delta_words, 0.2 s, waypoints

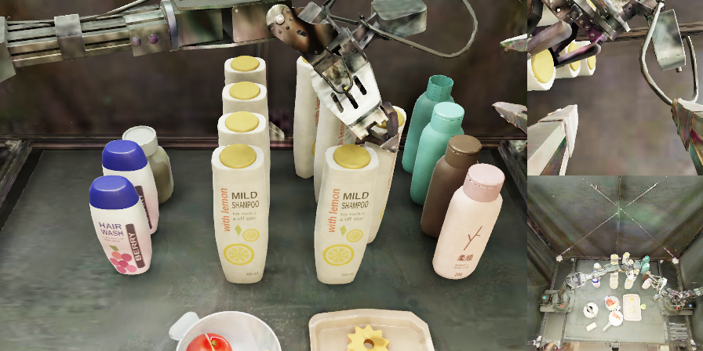R 227 247 415, -74 21 64, -8 -97 23, 52. L 144 375 516, 65 74 16, -21 -3 98, 47. Camera 577, 0 66 75, 100 1 0

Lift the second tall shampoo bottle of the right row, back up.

R right 0 tipaway 0 open 1 L left 1 up 2 away 2 tipnear 2 cw 9 tipright 1 close 44
